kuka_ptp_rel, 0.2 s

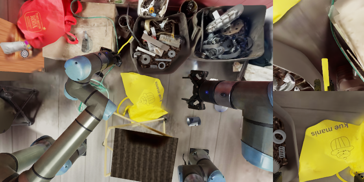R joints 97 -81 80 -92 -70 -84, 536 -175 346, -2 34 -94, -100 -5 0, 87. L joints 55 -65 88 -139 -90 -1, 688 154 207, 37 -24 -90, 55 84 0, 9. Camera 560 18 864, -10 3 -99, 8 -100 -3

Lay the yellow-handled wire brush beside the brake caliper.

R: GRIP(87.6)
L: PTP_REL {A1 3.23, A2 0.18, A3 3.65, A4 -4.37, A5 4.29, A6 -8.25}
L: GRIP(0.3)
